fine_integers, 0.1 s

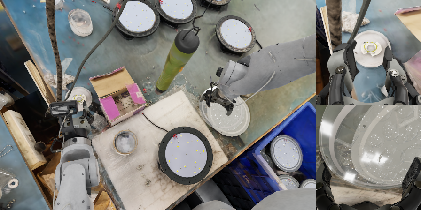R 322 -291 2, -13 -9 -99, -81 -56 16, 119. L 572 180 56, 86 -32 -40, -35 -93 0, 39. Camera 329 166 748, 14 -31 -94, -53 -82 19
32173,-29096,209,26582,-13935,-1071,11897,57230,17976,5580,24361,-4476,15923,3940

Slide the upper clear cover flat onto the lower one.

32173,-29099,208,26587,-13923,-1088,11888,56168,18935,6294,24257,-4663,15856,3845
